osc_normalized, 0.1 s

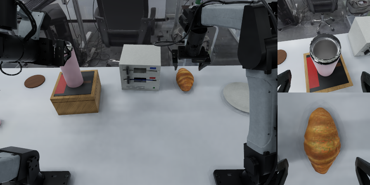R 438 -200 89, 17 -1 -98, -5 -100 0, 98. L 284 261 270, 80 -14 -59, -17 -99 0, 98. Camera -178 0 563, 70 1 -71, 0 -100 -2

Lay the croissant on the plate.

[0.019, -0.001, -0.091, 0.004, -0.007, -0.006, -1.00, 0.090, -0.020, -0.068, -0.010, -0.008, 0.003, -1.00]
